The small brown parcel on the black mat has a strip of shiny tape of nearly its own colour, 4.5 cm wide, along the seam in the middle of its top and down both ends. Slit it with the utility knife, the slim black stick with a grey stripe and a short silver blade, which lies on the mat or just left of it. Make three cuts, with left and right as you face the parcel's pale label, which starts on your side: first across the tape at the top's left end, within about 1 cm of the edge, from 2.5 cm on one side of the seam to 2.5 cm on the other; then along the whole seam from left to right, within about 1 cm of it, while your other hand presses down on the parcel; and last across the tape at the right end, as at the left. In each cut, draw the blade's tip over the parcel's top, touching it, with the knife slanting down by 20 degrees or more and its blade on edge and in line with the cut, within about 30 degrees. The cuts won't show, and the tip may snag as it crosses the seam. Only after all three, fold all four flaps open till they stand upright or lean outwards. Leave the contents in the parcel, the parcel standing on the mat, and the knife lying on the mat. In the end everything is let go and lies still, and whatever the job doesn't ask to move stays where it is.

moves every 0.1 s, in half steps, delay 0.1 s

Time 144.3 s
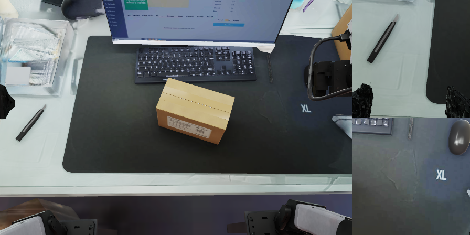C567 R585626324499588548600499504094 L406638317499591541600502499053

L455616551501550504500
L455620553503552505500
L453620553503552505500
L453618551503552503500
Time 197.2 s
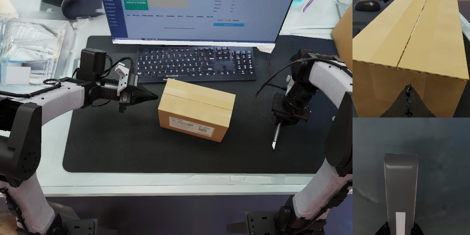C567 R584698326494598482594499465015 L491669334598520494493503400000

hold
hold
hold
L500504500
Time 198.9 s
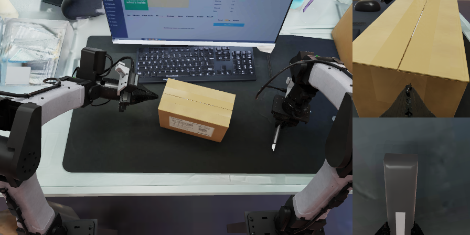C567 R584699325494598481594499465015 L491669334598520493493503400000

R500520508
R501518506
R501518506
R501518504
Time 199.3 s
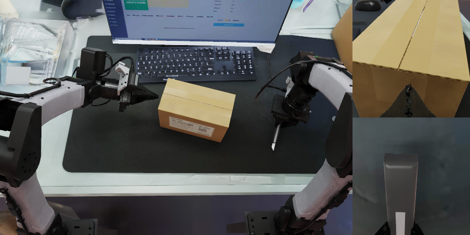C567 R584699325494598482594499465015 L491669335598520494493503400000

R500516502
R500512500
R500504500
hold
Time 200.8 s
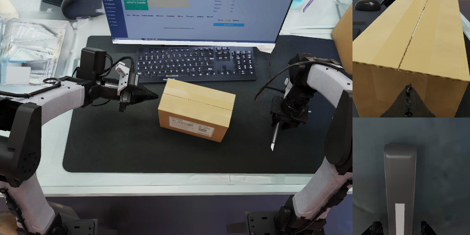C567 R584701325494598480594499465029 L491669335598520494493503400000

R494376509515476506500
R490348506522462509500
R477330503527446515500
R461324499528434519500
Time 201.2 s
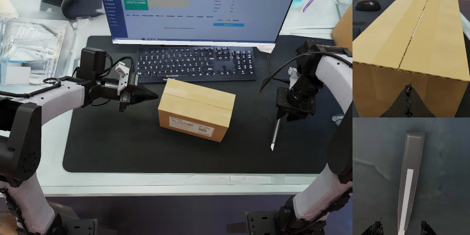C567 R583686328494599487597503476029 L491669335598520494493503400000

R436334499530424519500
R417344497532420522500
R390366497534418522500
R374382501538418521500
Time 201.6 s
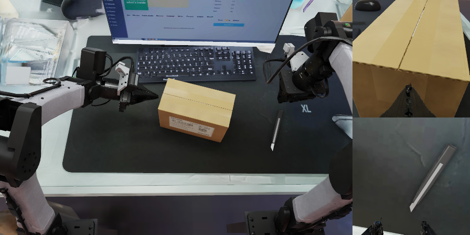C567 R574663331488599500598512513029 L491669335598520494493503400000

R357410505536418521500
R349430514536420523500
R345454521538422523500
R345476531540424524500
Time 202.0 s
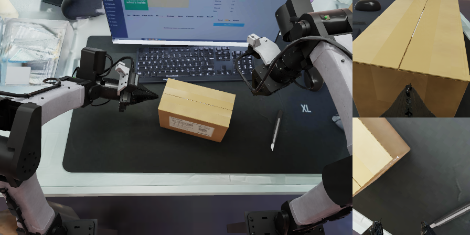C567 R551652331478597506582515555029 L491669335598520494493503400000

R342500543544424525500
R340514553547424527500
R356530552545432527500
R372538548541440526500
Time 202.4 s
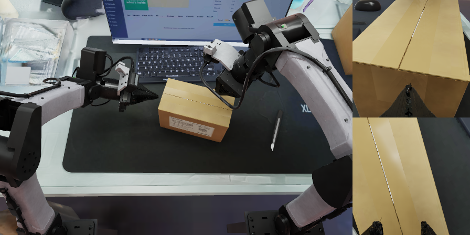C567 R528654332466593509553511584029 L491669335598520494493503400000

R407540544534456522500
R431538541528470519500
R457520535521482515500
R468502530517490514500
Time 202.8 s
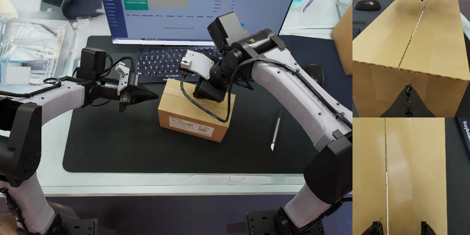C567 R516663334458590510533504594029 L491669335598520494493503400000

R476490525513494513500
R479490518512496511500
R483490512508496510500
R485490511508498510500
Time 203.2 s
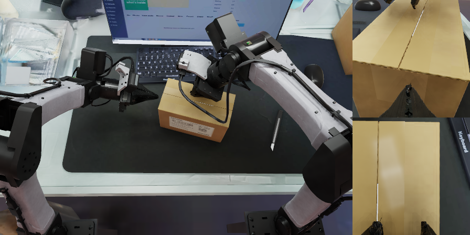C567 R515664336456589513531501595029 L491669335598520494493503400000

R488490509506498508500
R490492506505498505500
R495492503
R498494501
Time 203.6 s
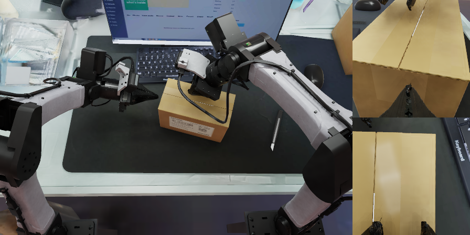C567 R513663338453587514530500595029 L491669335598520494493503400000

R500494500
R500496498
R500496498
R500496500
R502496500
R502496500
R502496500
R502496500
R502496500
R502496500
R502502500500502500470 L502500499
R502506500500502500470 L504500499
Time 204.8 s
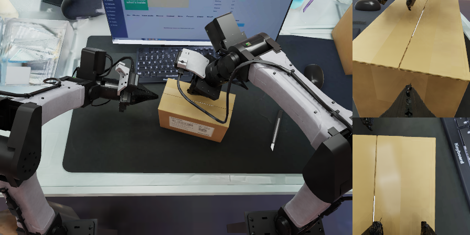C567 R513663338453587515529500596021 L491669335598520494493503400000

R502516500500502500488 L507500497
R502524500 L509500498
R502534500 L511500496
R500536502 L512502495
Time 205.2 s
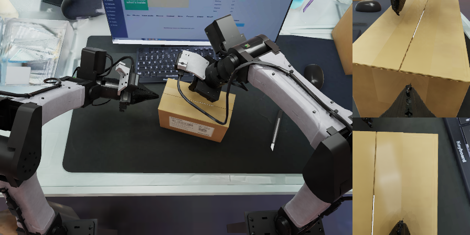C567 R513665337453587514529500596000 L492669335598520494493504400000

R499534504 L512504493
R499532506 L514504493
R501532504 L516506492
R501532502 L517508488494498501500
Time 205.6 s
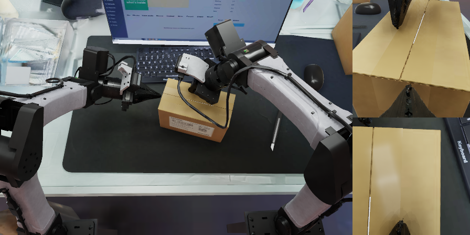C567 R513667338452586516529499596000 L494668335598519493492506400000

R504532501 L513510489494498501500
R505534497495502497500 L510512486493498503500
R505534495495502497500 L510512486493498503500
R507534496493502496500 L510512484495500503500
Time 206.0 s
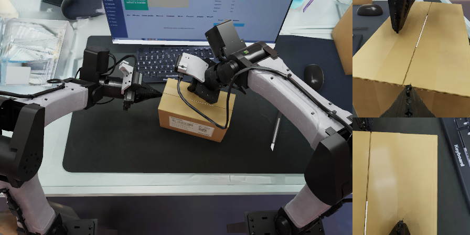C567 R512667338450585517529498596000 L494668335598519494493505400000

R507532496493502494500 L510512484
R507532496491502494500 L510512484
R507532496491502494500 L508512483495500503500
R507532496491502494500 L508510483493500503500
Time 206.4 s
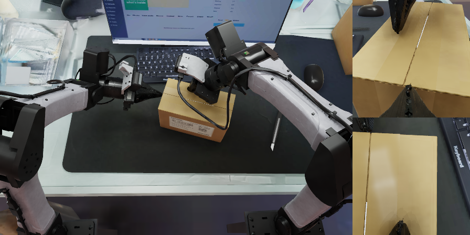C567 R512667338450585518529497596000 L494668335598518495494506400000

R507532496491502494500 L508510483493500504500
R507532496493502494500 L508510483493500504500
R507532496493502494500 L508510483493500504500
R507532496491502494500 L508510483493500504500
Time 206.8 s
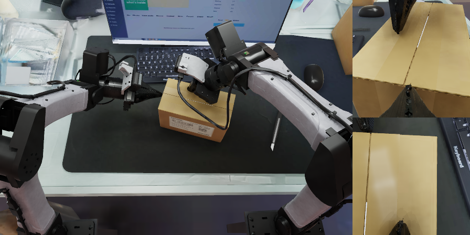C567 R512667338450585518529497596000 L494668335598518495494506400000

R508532494491502494500 L508510483493500504500
R508532494491502494500 L508506483493502504500
R508532494491502494500 L508500483493502504500
R508532494491502494500 L510492484493502504500
R508532494491502494500 L510484484495502505500
R508532494491502494500 L512474484495502505500
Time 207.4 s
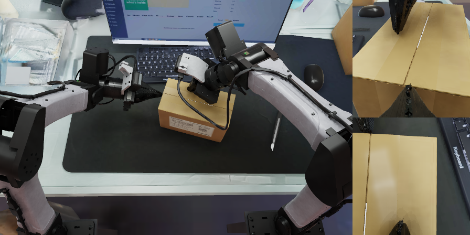C567 R512667338450585518529497596000 L494668335598518495494506400000

R508530494491502494500 L512466484495502505500
R508532494491502494500 L514458483
R508532494491502494500 L516450483
R510532494491502494500 L517444481
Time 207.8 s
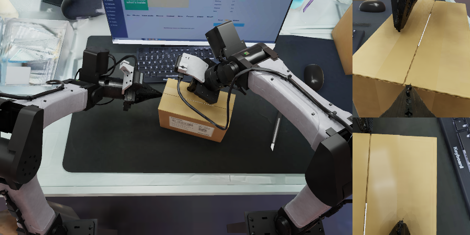C567 R512667338450585518529497596000 L494668336598521497496503400000

R508532494491502494500 L515436479501506496500
R508532494491502494500 L513430478503508495500
R508532494491502494500 L512426476504508493500
R508532494491502494500 L511432478504510493500
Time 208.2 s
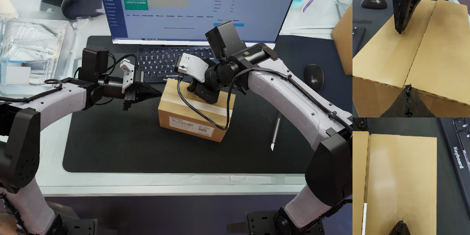C567 R512667338450585518529497596000 L494666335597523498498501400000

R508532494491502494500 L509438480504510493500
R508532494491502494500 L498448489504510493500
R508532494491502494500 L488450497504510491500
R508532494491502494500 L489452495506510491500
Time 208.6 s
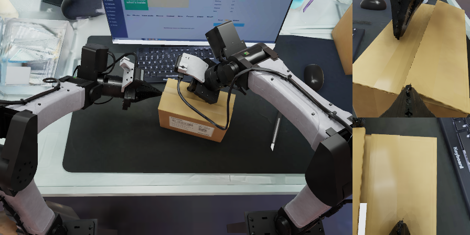C567 R512667338450585518529497596000 L494664335597524497497500400000

R510532494491502494500 L489458495506508491500
R510532494491502494500 L489466495506506493500
R508532494491502494500 L488466497506504493500
R508532494492502492500 L490466500506504493500
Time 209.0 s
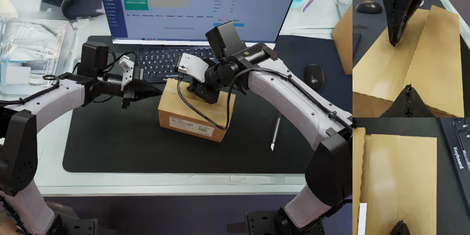C567 R512667338449584518529497596000 L495663334597523495495500400000

R510532494492502492500 L490466500506504493500
R508532494492502492500 L492466500506504493500
R508532494492502492500 L491472502505502495500
R510532494492502492500 L491480502
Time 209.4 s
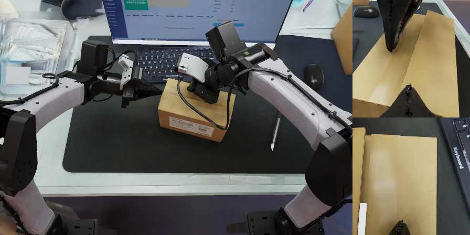C567 R512667338449584518529497596000 L494661334598521493493501400000

R510532494492502492500 L496486501
R510532494492502492500 L500492500
R510532494492502492500
R510532494492502492500
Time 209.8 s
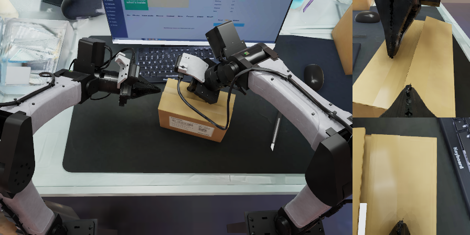C567 R512667338449584518529497596000 L493658334598520493492503400000

R510532494492502492500
R510532494492502492500 L495514503
R510532494492502492500 L491528504
R508532494492502492500 L490546506
R510532494492502492500 L493562504
R510532494492502492500 L498576501
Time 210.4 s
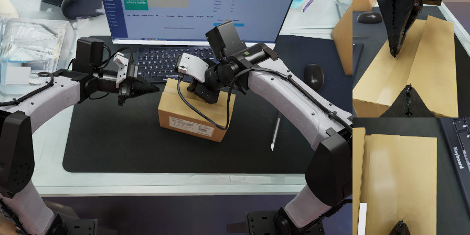C567 R512667338449584518529497596000 L492658335598519494493506400000

R510532494492502492500 L502592499493500503500
R510532494492502492500 L508590494491500502500
R508532494492502492500 L512580491491500502500
R508532494492502492500 L519562490493500503500
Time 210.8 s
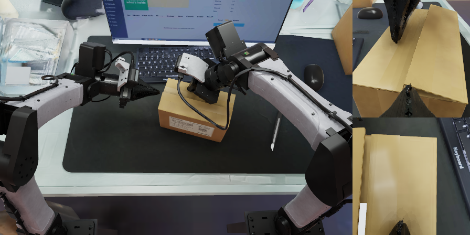C567 R512667338449584518529497596000 L492664335598519494493506400000

R510532494492502492500 L525550491491498502500
R510532494492502492500 L527544488489498504500
R510532494492502492500 L526542488488498505500
R510532494492502492500 L521534491488498505500
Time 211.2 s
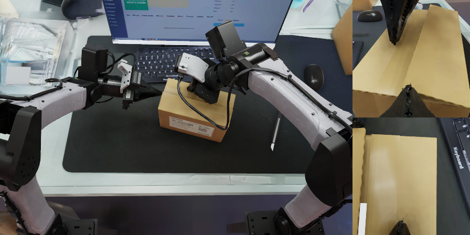C567 R512667338449584518529497596000 L494665335598518494493508401000

R510532494492502492500 L521526489490498506500
R510532494492502492500 L521518489490498506500
R510532494492502492500 L524510487493500504500
R510532494492502492500 L524502485495500505500
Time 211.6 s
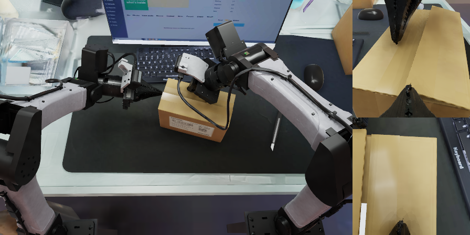C567 R512667338449584518529497596000 L494665335598518495494505400000

R510532494492502492500 L526494484
R510532494492502492500 L527486482
R510532494492502492500 L525482479
R510532494492502492500 L525482479
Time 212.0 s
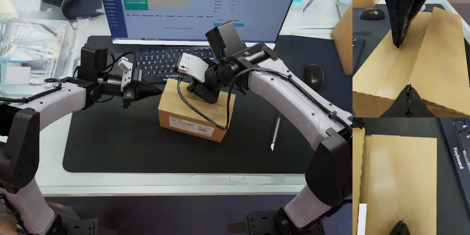C567 R512667338449584518529497596000 L495663335598519496495505400000

R510532494492502492500 L524484477495504503500
R510530494492502492500 L523490479495504503500
R510532494492502492500 L521496482495504503500
R510530494492502492500 L512502493495500503500
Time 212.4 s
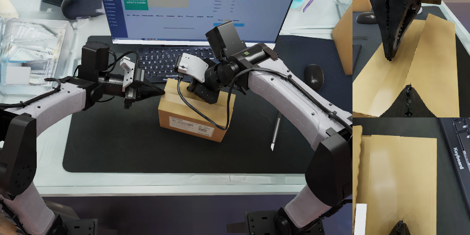C567 R512667338449584518529497596000 L497660333598519494493505400000

R510530494492502492500 L506506499495498503500
R510530494492502492500 L506506499
R510530494492502492500 L506506499
R510532494492502492500 L506506499
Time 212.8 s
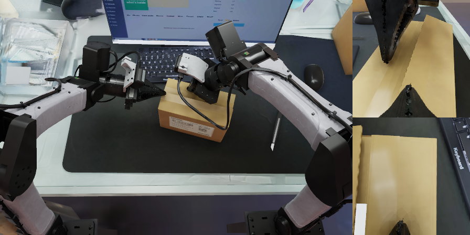C567 R512667338449584518529497596000 L497660332598519494493505400000

R510530494492502492500 L506506499
R510530494492502492500 L504504501
R510530494492502492500 L501504502
R510530494492502492500
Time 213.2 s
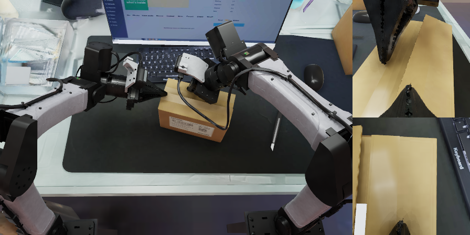C567 R512667338449584518529497596000 L498660332598520494493503400000

R510530494492502492500
R510530494492502492500
R510530494492502492500
R510530494492502492500 L488498505
R510530494492502492500 L477494509
R510532494492502492500 L466496515
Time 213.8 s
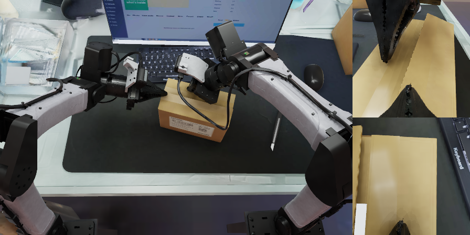C567 R512667338449584518529497596000 L498660332598521494494503400000

R510530494492502492500 L459498517
R510530494492502492500 L460512513
R510530494492502492500 L468528505497504497500
R510530494492502492500 L482540498495506497500
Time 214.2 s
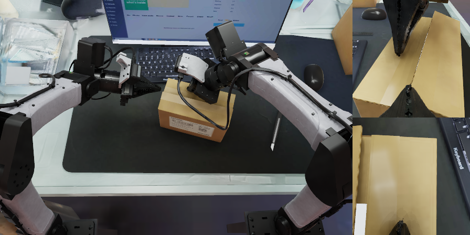C567 R512667338449584518529497596000 L493659335598522497496505400000

R510530494492502492500 L490548498495506497500
R510532494492502492500 L497552497493506496500
R510530494492502492500 L499550496493506496500
R510530494492502492500 L503538495495506497500
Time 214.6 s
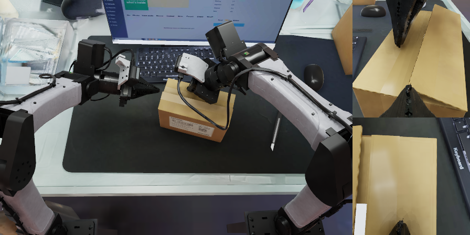C567 R512667338449584518529497596000 L493662336598522496495505400000

R510530494492502492500 L504528491495506497500
R510530494492502492500 L502528492493504496500
R510530494492502492500 L500528492493504496500
R510530494492502492500 L500528490493504496500
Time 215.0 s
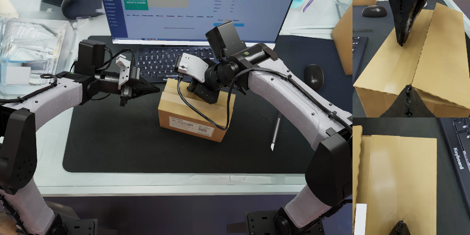C567 R512667338449584518529497596000 L493662336598521497495507400000

R510530494492502492500 L501532488490504498500
R510530494492502492500 L499532487488504497500
R510530494492502492500 L499532487488504497500
R510530494492502492500 L500528490490504500500
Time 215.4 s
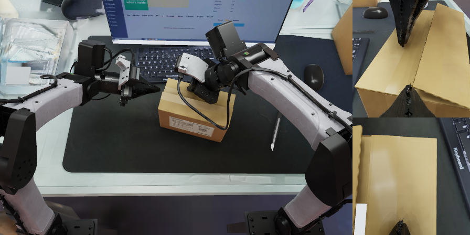C567 R512667338449584518529497596000 L493663336598521497495507400000

R510530494492502492500 L500520492492504500500
R510530494492502492500 L499508494
R510530494492502492500 L499502496
R510530494492502492500
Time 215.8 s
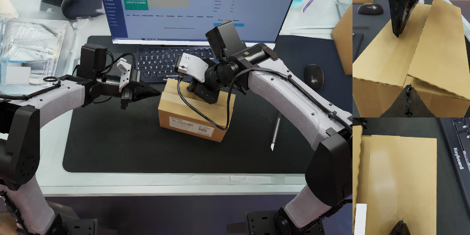C567 R512667338449584518529497596000 L493666335598520495494503400000

R510530494492502492500
R510530494492502492500
R510530494492502492500
R510530494492502492500 L501496502
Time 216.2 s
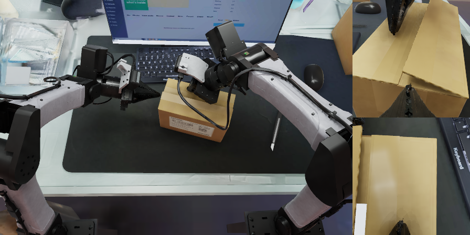C567 R512667338449584518529497596000 L493666335598520494493502400000

R510530494492502492500 L501496504
R510532494492502492500 L501494504
R510530494492502492500 L501496504
R510530494492502492500 L501494504
R510530494492502492500 L505494503
R510530494492502492500 L512496503
R510532494492502492500 L515496499
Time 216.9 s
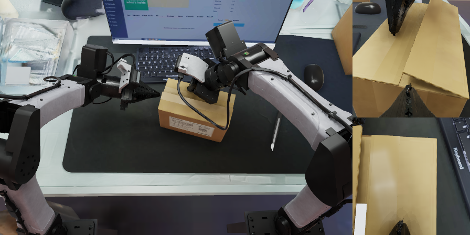C567 R512667338449584518529497596000 L493666335598520493493502400000

R510532494492502492500 L518496500
R510532494492502492500 L516494502
R510530494492502492500 L518494502
R510530494492502492500 L519492498
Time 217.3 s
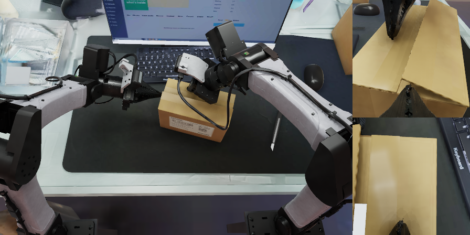C567 R512667338449584518529497596000 L494666334598520493492502400000

R510530494492502492500 L519488496
R510530494492502492500 L517486496
R510530494492502492500 L518484494
R510530494492502492500 L514478491
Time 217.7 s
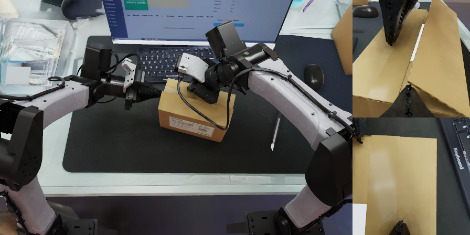C567 R512667338449584518529497596000 L496665334598519492492502400000

R510530494492502492500 L512474491
R510530494492502492500 L509470488504494501500
R510532494492502492500 L508464485504494501500
R510530494492502492500 L503466486506494499500
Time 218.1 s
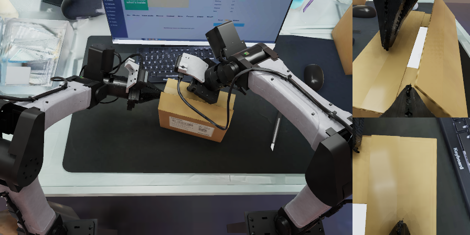C567 R512667338449584518529497596000 L498664333598520491491500400000

R510530494492502492500 L502470492506496499500
R510530494492502492500 L499478494506496499500
R510530494492502492500 L499482496506496501500
R510530494492502492500 L499480496506496501500
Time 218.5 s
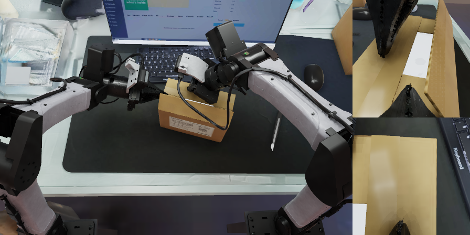C567 R512667338449584518529497596000 L498663332598519492491501400000

R510530494492502492500 L499480494506496501500
R510530494492502492500 L499482494504496501500
R510530494492502492500 L499488496
R510532494492502492500
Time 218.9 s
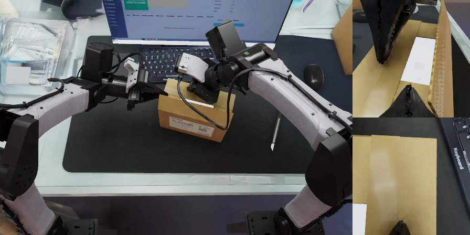C567 R512667338449584518529497596000 L498660331598520493492503400000

R510532494492502492500 L500506502
R510530494492502492500 L500506502
R510530494492502492500 L500504502
R510530494492502492500
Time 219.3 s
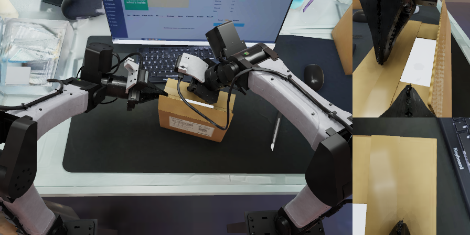C567 R512667338449584518529497596000 L498660331598520494493503400000

R510530494492502492500
R510530494492502492500
R510530494492502492500 L504498493
R510530494492502492500 L508494485
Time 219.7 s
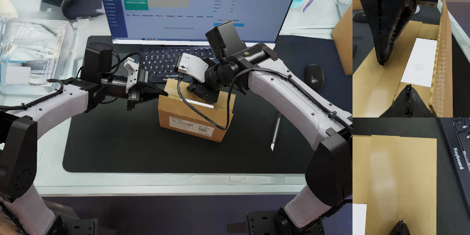C567 R512667338449584518529497596000 L498660331598520494493503400000

R510530494492502492500 L506490475500500502500
R510530494492502492500 L503480468503500503500
R510530494492502492500 L497476462503500505500
R510530494492502492500 L492480457503500507500
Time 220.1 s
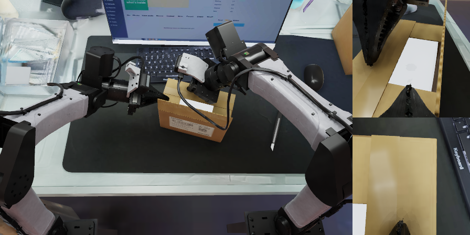C567 R512667338449584518529497596000 L499659328598521494493503400000

R504486499499502498500 L487494452500500508500
R501442504504502501500 L486506447498500510500
R506412499505504505500 L486514447497502512500
R509382498506506508500 L487516452497502512500
